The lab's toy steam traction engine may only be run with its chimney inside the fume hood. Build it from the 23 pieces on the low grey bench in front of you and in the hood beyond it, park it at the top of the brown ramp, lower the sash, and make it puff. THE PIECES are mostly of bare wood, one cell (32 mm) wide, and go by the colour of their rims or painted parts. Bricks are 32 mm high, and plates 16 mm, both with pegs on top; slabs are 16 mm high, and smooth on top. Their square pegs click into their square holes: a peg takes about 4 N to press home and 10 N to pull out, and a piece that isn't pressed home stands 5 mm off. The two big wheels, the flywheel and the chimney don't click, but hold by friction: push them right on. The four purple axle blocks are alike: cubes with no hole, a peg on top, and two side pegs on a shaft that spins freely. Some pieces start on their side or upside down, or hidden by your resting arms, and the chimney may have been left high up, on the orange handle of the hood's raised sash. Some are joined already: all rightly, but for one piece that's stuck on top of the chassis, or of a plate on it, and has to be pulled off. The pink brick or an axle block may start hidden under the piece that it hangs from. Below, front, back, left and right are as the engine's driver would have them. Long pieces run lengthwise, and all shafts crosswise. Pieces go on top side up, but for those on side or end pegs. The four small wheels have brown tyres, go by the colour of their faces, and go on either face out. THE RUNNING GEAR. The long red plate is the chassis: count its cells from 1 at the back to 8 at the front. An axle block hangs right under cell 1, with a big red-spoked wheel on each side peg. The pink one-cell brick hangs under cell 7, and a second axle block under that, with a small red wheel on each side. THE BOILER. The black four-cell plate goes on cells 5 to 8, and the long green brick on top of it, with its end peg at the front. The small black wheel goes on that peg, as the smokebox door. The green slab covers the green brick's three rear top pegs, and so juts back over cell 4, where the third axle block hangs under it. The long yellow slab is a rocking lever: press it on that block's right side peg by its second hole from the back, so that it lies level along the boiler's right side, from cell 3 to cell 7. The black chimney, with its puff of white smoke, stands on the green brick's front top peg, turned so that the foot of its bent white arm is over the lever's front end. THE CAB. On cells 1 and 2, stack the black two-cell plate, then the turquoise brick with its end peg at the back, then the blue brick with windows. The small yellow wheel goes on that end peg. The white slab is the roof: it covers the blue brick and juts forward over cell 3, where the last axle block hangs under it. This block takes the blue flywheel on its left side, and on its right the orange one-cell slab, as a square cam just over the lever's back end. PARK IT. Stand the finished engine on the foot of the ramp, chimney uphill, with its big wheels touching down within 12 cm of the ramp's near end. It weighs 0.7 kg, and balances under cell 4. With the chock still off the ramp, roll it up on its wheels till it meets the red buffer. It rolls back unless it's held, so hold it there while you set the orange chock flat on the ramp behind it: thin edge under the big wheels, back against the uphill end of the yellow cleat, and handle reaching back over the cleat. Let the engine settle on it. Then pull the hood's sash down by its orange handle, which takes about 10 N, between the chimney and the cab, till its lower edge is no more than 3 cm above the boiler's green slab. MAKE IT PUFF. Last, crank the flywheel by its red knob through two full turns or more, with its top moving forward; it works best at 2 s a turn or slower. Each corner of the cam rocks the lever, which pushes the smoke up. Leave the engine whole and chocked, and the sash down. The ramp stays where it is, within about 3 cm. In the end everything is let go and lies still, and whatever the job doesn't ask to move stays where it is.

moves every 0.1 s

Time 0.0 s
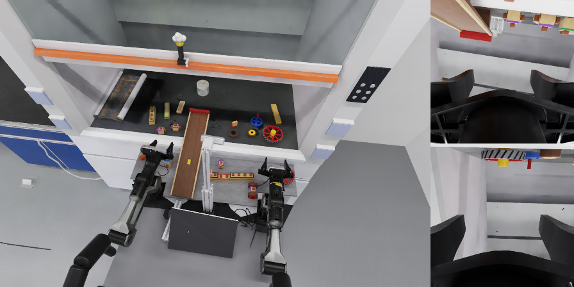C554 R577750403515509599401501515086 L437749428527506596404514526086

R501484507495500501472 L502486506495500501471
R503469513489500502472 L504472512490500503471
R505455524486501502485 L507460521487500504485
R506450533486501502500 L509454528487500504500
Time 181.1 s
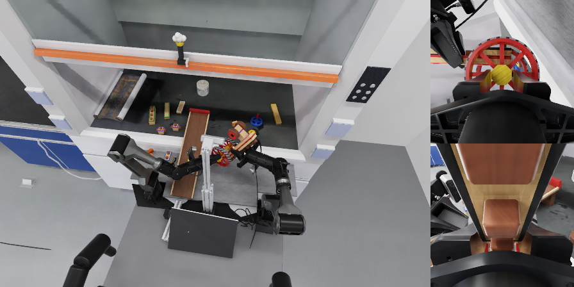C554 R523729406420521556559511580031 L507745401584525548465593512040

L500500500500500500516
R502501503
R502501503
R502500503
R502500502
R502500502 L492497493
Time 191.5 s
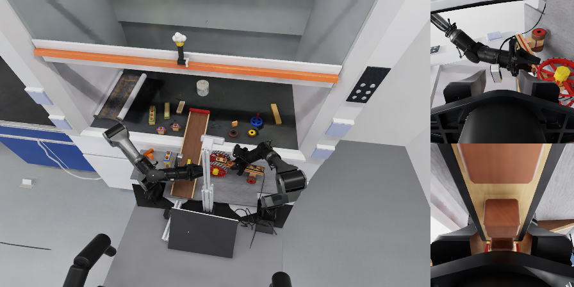C554 R525770405442581510474494404031 L492738379596519520479597513049

R500498499
hold
hold
hold
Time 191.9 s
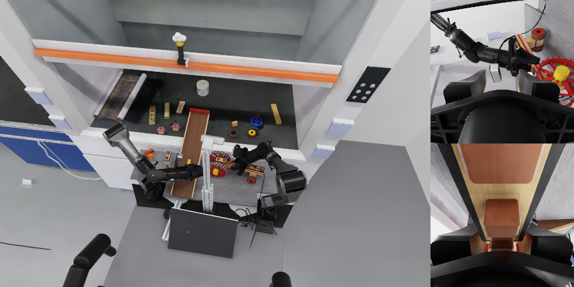C554 R525770405442581510475494403031 L492738379596519520479597513049

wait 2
R501503500
R501506499499500499490
R501508499
R501509500
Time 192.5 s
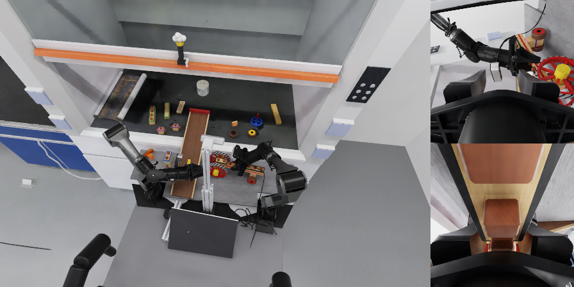C554 R525771404442581510476494403031 L492738379596519520479597513049

R501511501
R500511502
R499510503
R499507503
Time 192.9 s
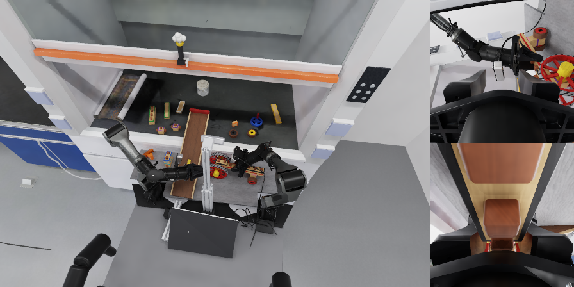C554 R526773404443581510477495403031 L492738379596519520479597513049

R499506502
R499505502
R499504502
R499504502
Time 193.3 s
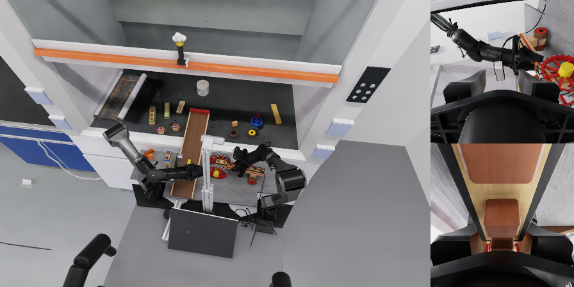C554 R526773404443581510476495403031 L492738379596519520479597513049

R499504501
R500503501
R500502500
R501503500
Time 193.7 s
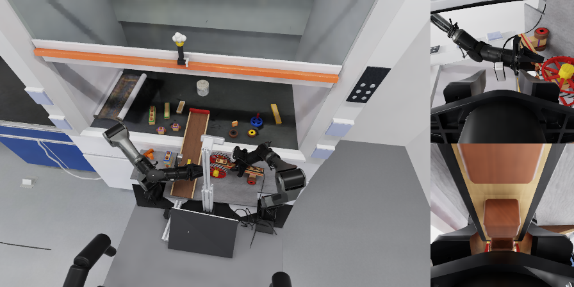C554 R525773405442581510475495403031 L492738379596519520479597513049

R501502499
R501502499
R500502499
R500502499
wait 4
R501501499500500500523
R501501499500500500523
R500501499500499500516
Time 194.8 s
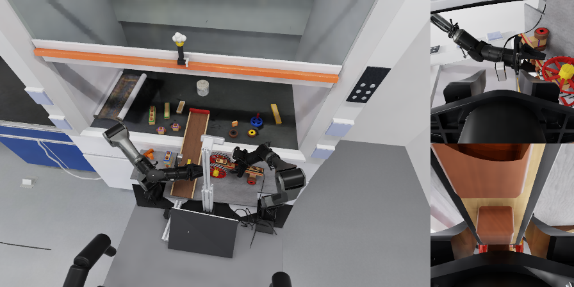C554 R525774404442581510475494403052 L492738379596519520479597513049

hold
hold
R500498501
R500498501
L509490507503498499507
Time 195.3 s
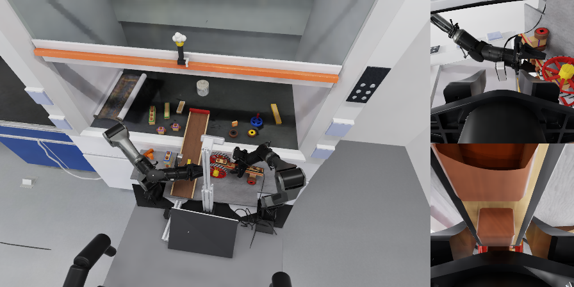C554 R525774404442581510475494403053 L492737379596519520479597513051

L519480513507496498507
L522477514509495498500
L524478516511496499500
L525480521512495500500
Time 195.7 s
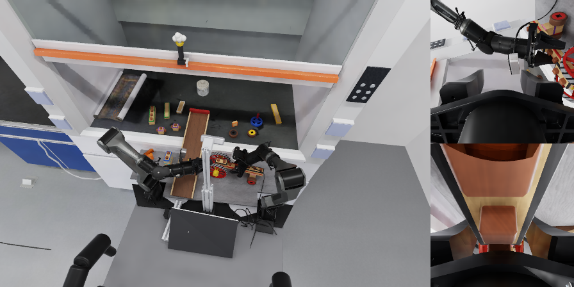C554 R525774405442581510475494403053 L499730385595514528481596520056

L525480525512495501500
R501492500 L523482529513494502500
R502485500 L520484533513494503500
R503480501 L519485537512493504500
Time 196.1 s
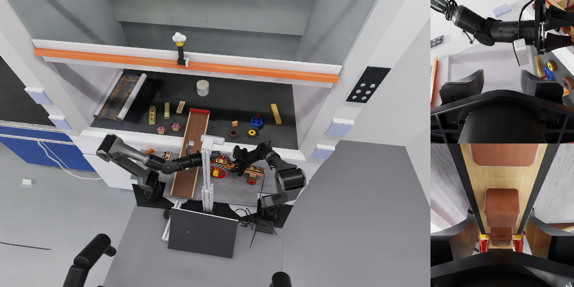C554 R525771405441581509477494403053 L507725395593512536475591532056

R503485500 L512488527508495503500
R503480504501502499500 L509489529507495503500
R504473508503503499500 L507490535508494504500
R504467511504504499500 L507489543509492505500
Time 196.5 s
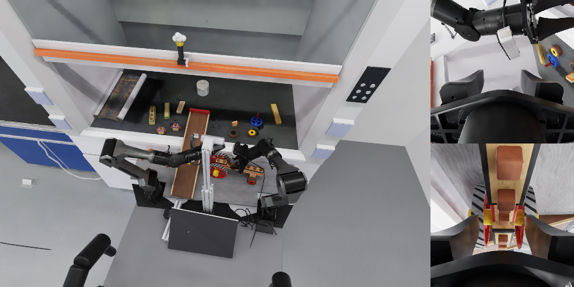C554 R525764406442581511477496403053 L511723405590514542468586540056

R504476508503503499500 L504490532506494503500
R505481515501507498500 L501490533505493503500
R505482523501510497500 L498490539506492503500
R506480531501514496500 L497490546507491505500
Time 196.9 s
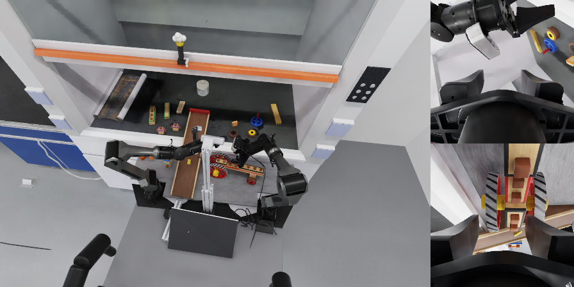C554 R526757411444582515471498404053 L513723416586517548459579545056

R505487524500511497500 L497490535505493502500
R504491525499512497525 L494490534504493502500
R503492529499513497525 L490490539504492503500
R504490535500516497512 L488490546504491504500
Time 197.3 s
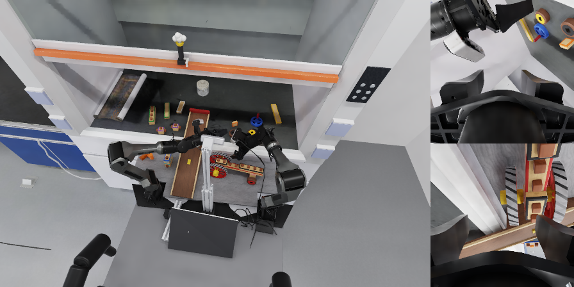C554 R527753419449584519459496409077 L512723428582521553450572548056

R504493528501513497500 L490489534503492501500
R504493528502513497500 L487489533503492501500
R504492532503514497500 L484489537504492502500
R504489538503516498500 L480489544504490503500
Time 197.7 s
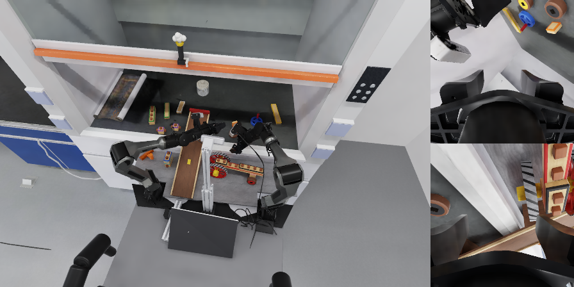C554 R528752426455587521448494415078 L509725439576526559441564549056

R503490531504513498500 L484487533503492500500
R503492530504514498500 L482487531502492500500
R504494531504515498500 L479487535503491501500
R505494535504517498500 L475488541503490502500
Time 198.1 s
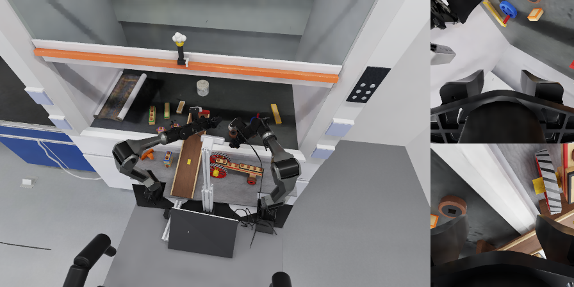C554 R529752433461589524437493423078 L504727450570531564432557547056

R504493529506513498500 L480486530503492500500
R504495528506513498500 L478486529502492499500
R504497529506514498500 L474486531502491500500
R504498532505516498500 L470487536503490501500
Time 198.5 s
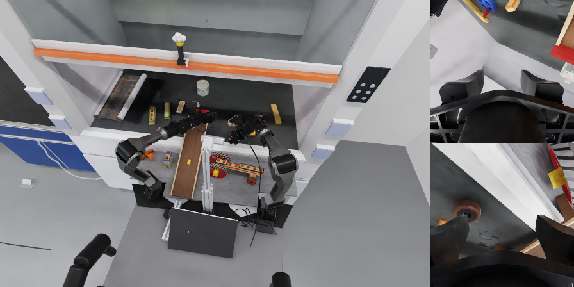C554 R530754438467591526426492433078 L498729460563537568425550543056

R503495527506512498500 L477484527503492499500
R503495528507512498500 L476484525503492499500
R504496530507513498500 L472485528503491499500
R504498532507516498500 L467486532503490501500
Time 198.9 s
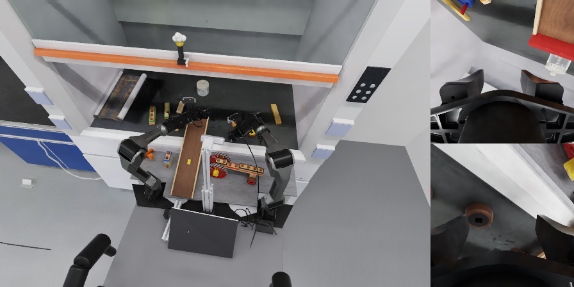C554 R530758444473593526418492443078 L490731468556542572418542539056

R504495527508512498500 L474484524503492498500
R503496529509512498500 L473483522502492498500
R502497532509512498500 L469484523502491499500
R502499535509515498500 L464485527502490500500
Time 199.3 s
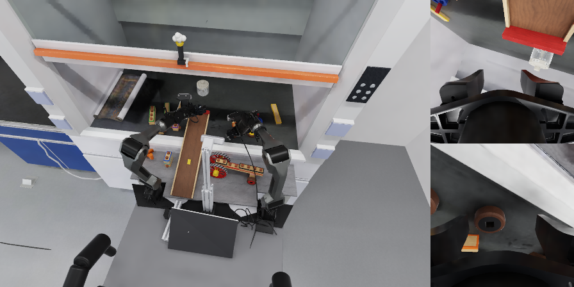C554 R531762449479594527410493456078 L481733476548547574413534534056

R502495529510511498500 L473483520503491498500
R501495526511507499500 L472483518502491497500
R499497525511503499500 L469483519502491497500
R498500526511502499500 L462484522502490498500
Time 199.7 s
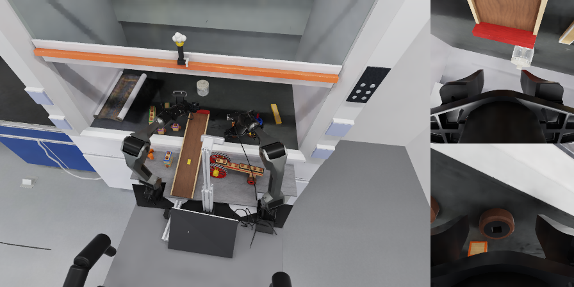C554 R530768453483595527407494465078 L471735482539552576408528528056

R499495523512501499500 L472482517503492497500
R499488519512500499500 L472482515503492497500
R500482516512500500500 L468484515503491498500
R500482514511500500500 L462486517502490499500
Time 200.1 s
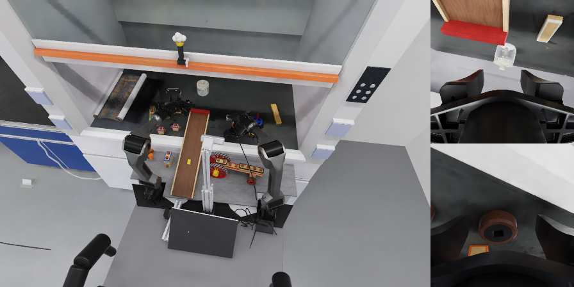C554 R530770455484595528406494466078 L460738487530556577405522522056

R501482514511499499500 L472483513503492497500
R501482514511499499500 L472485511502492497500
R501483512510499500500 L468488510502492498500
R500485508507500500500 L463491511501491500500
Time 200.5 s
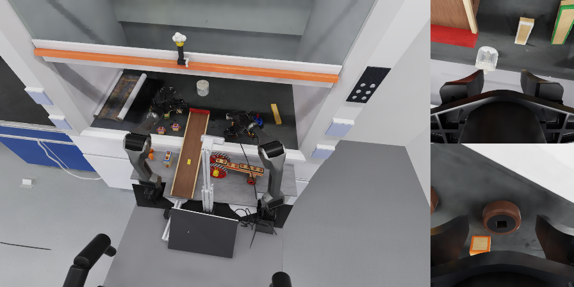C554 R530768457485593534407498465078 L449741491522562576403516515056

R500490504505500500500 L472487508502492498500
R500496502 L473488506502492498500
R500498501 L469491505501492498500
L464495505500491498500
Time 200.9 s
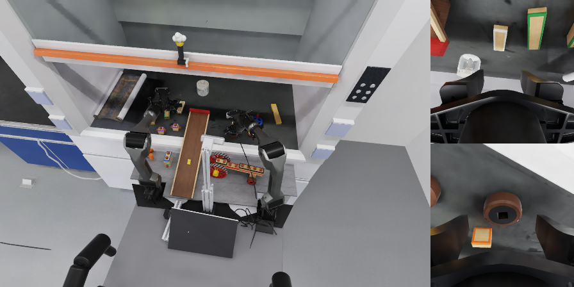C554 R530766458485592537406499465078 L439746492513567573401510509056

L474490504502492497500
L475490503502493497500
L471492502501492498500
L465496501499491499500
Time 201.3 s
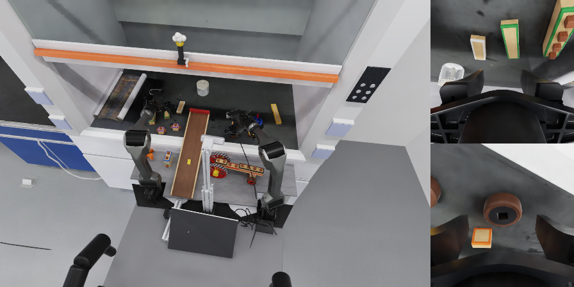C554 R530766458485592537406499465078 L428751492506572569400505503056

L474492501501492497500
L475493499501492497500
L472495498500492498500
L467498497499492499500
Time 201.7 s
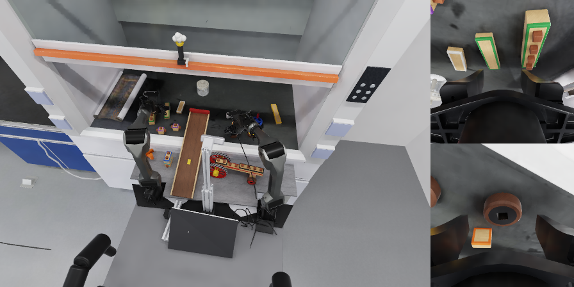C554 R530766458485592537406499465078 L418756491499577563400501497056

L476493498501493498500
L480495498501493497500
L484497498501493497500
L484498498501494496500
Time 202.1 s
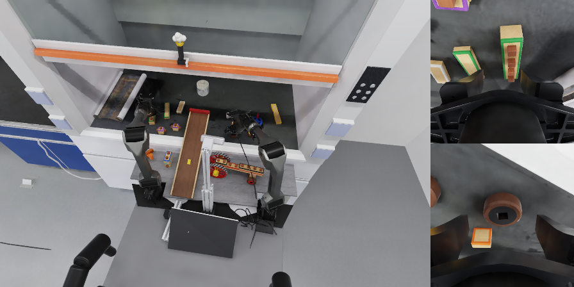C554 R530766458485592537406499465078 L409761489494581558400497493056

L486497498502494496500
L492492499503495496500
L498492503504495495500
L502493505505496495500
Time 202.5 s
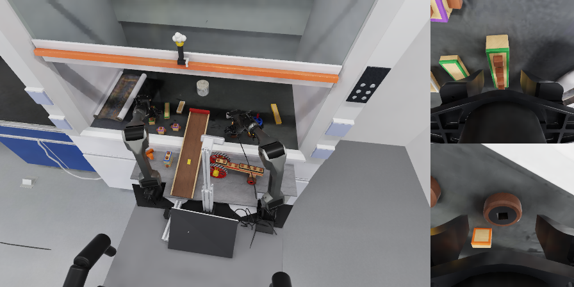C554 R530766458485592537406499465078 L405764489491583554400495492056

L502493506506496494500
L502491507507496494500
L502490507507495495500
L503490507507495494500
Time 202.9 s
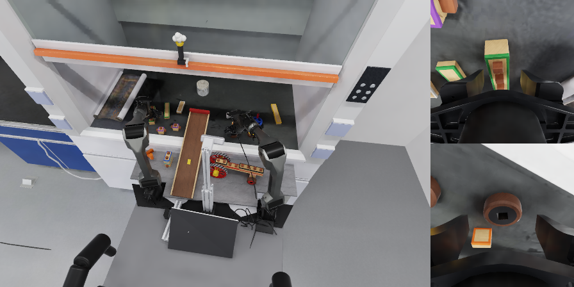C554 R530766458485592537406499465078 L405768490492584554400495493056

L503491507507495494500
L503488506507495494500
L503485505507495495500
L503483504507495495500
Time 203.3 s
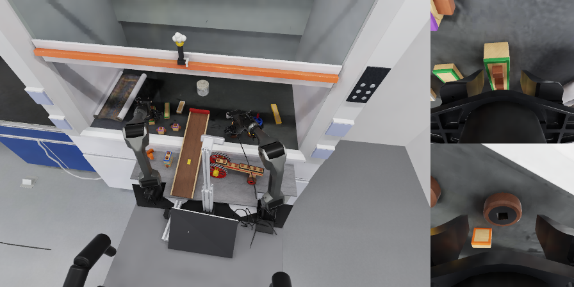C554 R530766458485592537406499465078 L405769490492584553400495492056

L503482503507495494500
L503481504507495494500
L503481504507496495500
L503483503507496495500
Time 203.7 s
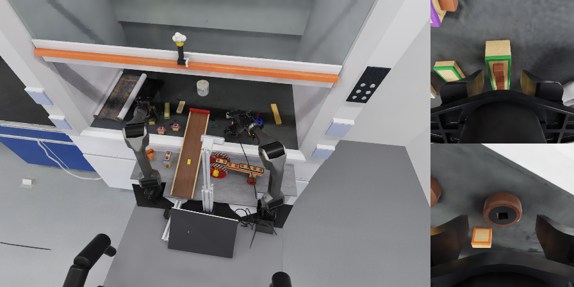C554 R530766458485592537406499465078 L405768491492583555400497491056

L502486502506497496500
L502491501503498498500
L500496500
hold
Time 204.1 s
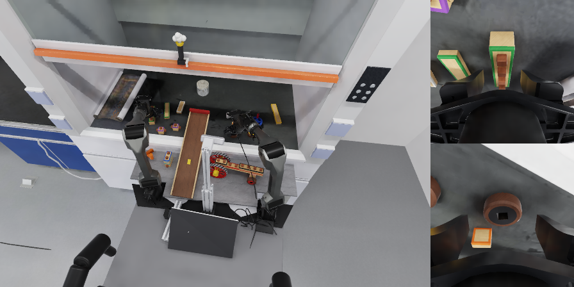C554 R530766458485592537406499465078 L406765491493581558401500488056

hold
hold
R499505502 L500505503
R497511504 L500510507
R497514506 L500513509
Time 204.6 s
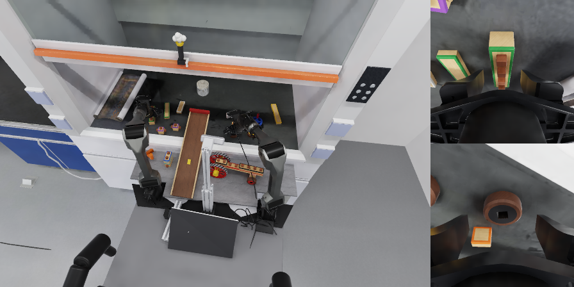C554 R530767459484591538406499465078 L406766492493581558401500488056

R497517506 L499515511
R498518505 L499513510
R499514503 L500508508
R499512503 L500507508
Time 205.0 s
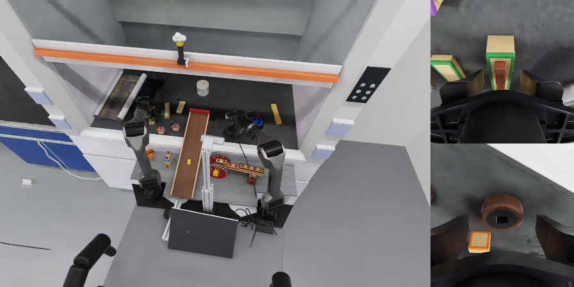C554 R529770460484591538407499464078 L405770493493582557401500487056

R499512503 L500508508
R498514504 L500509509
R498514503 L501508508
R498513503 L501507508
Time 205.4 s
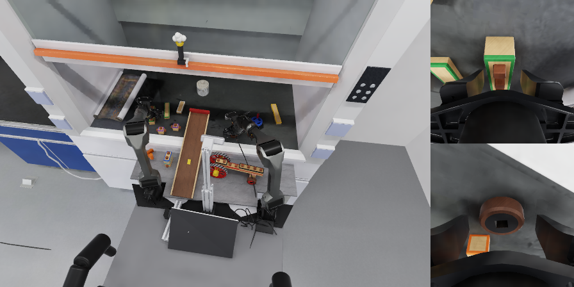C554 R529772461484591538407499465078 L405772495493582557401500487056

R499510502498500500460 L501505507501501500460
R500508501498500500460 L501503505501501500460
R500506501499500500473 L502502504501501500474
R500504501499500500486 L501502504501501500484
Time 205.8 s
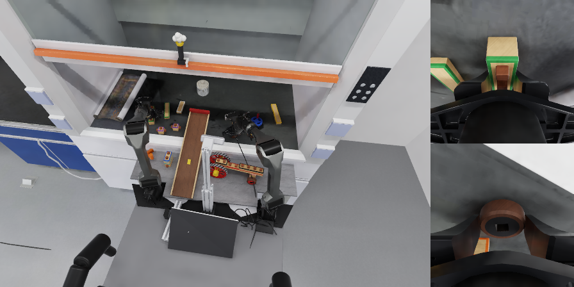C554 R529773461485591538407499465051 L405772496493581558401500487031

R500505501499500500486 L501502503501501500484
R500504501499500500486 L501502503501500500484
R500504501 L501502503
R500504501 L501502502
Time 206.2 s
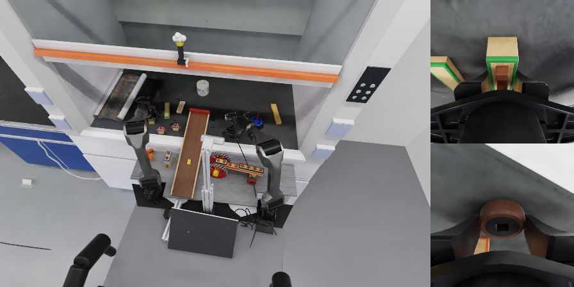C554 R528773462484591538407499465051 L405772496493581558401500488031

R500504500 L501502501
R501503500 L501502500
R501503500 L501502500
R501503499 L501502500
